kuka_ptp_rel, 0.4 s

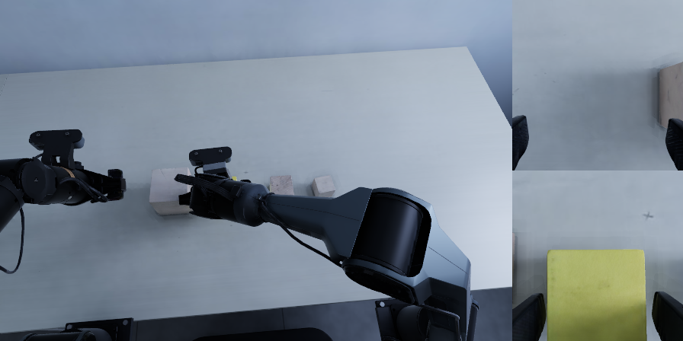R joints 63 123 -86 -26 51 75, 286 54 50, 39 -3 -92, 2 -100 4, 78. L joints -1 77 -42 -2 39 1, 282 298 137, 38 0 -92, 0 -100 0, 99. Camera 8 3 694, 46 -3 -89, -7 -100 0

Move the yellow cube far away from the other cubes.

R: PTP_REL {A1 -0.24, A2 0.64, A3 0.31, A4 -0.42, A5 -0.98, A6 0.39}
R: GRIP(78.4)
L: GRIP(99.8)
